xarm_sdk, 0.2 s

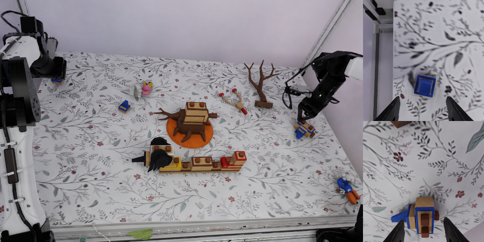R 426 -408 63, 0 0 -100, 60 -80 0, 53. L 597 491 50, 50 -2 -86, -3 -100 0, 60. Camera -122 206 699, 62 -18 -77, -10 -98 15
right.set_servo_cartesian([425.6, -408.2, 62.9, -179.9, 0.1, 36.6])
right.set_gripper_position(474)
left.set_servo_cartesian([597.0, 491.3, 49.7, 180.0, -30.1, -1.7])
left.set_gripper_position(539)

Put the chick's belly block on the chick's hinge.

right.set_servo_cartesian([426.1, -408.5, 46.1, -179.7, 0.0, 36.6])
right.set_gripper_position(479)
left.set_servo_cartesian([603.4, 487.8, 32.9, 179.9, -29.7, -2.2])
left.set_gripper_position(517)
